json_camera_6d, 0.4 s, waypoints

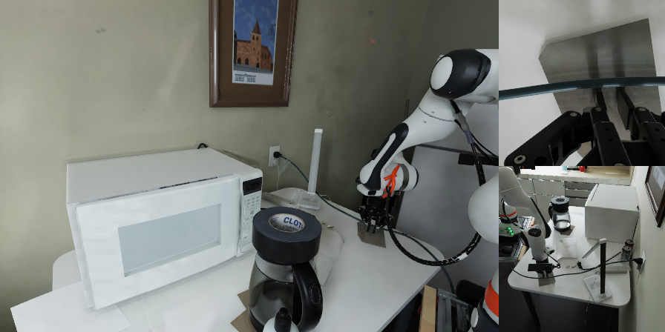R 513 266 1016, -3 95 32, 76 23 -61, 20. Camera 551, 4 -95 -30
{"arm": {"position": [0.513, 0.266, 1.016], "rotation": [0.652, -0.229, 0.723, 0.758, 0.228, -0.611], "gripper": 0.020}}

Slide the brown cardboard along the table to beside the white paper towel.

{"arm": {"position": [0.494, 0.294, 0.990], "rotation": [0.639, -0.208, 0.741, 0.769, 0.213, -0.603], "gripper": 0.020}}
